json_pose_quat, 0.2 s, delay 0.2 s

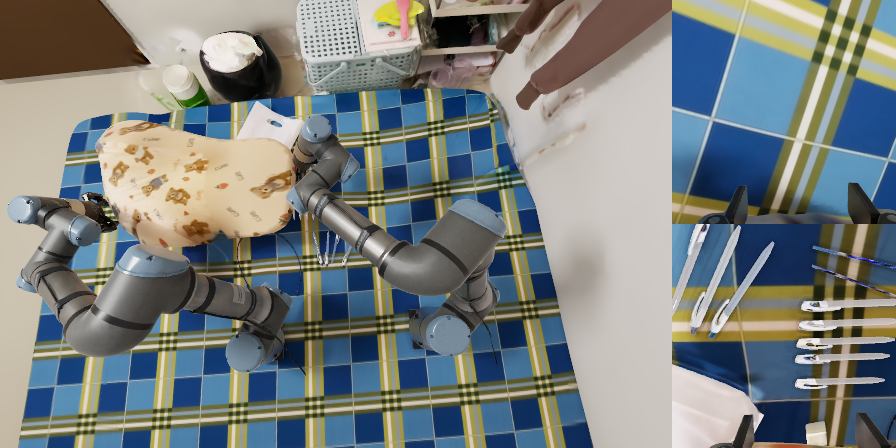R 586 127 146, 1 34 -94, -100 0 -1, 71. L 496 796 145, 23 2 -97, 92 32 22, 70. Camera 153 -23 1144, 23 2 -97, -8 -100 -4
{"right": {"position": [0.586, 0.127, 0.146], "rotation": [0.126, -0.698, 0.695, 0.117], "gripper": 0.071}, "left": {"position": [0.496, 0.796, 0.145], "rotation": [0.088, 0.579, 0.807, 0.073], "gripper": 0.070}}

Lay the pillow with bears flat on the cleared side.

{"right": {"position": [0.561, 0.299, 0.132], "rotation": [0.127, -0.714, 0.677, 0.127], "gripper": 0.070}, "left": {"position": [0.443, 0.957, 0.137], "rotation": [0.083, 0.562, 0.820, 0.074]}}
